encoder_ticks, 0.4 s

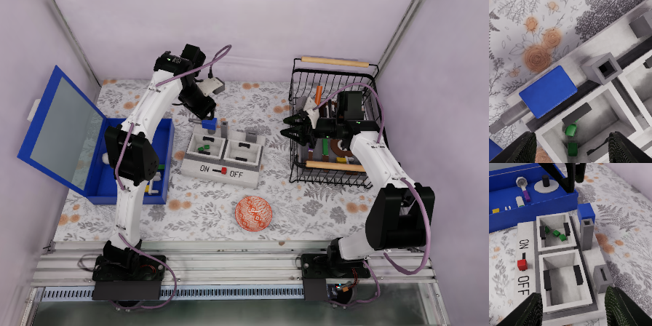R joints 3 84 65 -29 -57 -43, 349 -151 248, 33 85 -42, 93 -37 -1, 37. L joints -21 131 137 -79 12 23, 453 94 187, 19 -29 -94, -72 -69 7, 45. Camera -165 8 937, 50 -4 -87, -2 -100 4
2081,3007,2791,1714,1403,1558,37,1811,3540,3605,1151,2181,2309,45

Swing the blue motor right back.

2081,3007,2791,1714,1403,1558,38,1891,3595,3633,1253,2287,2459,45
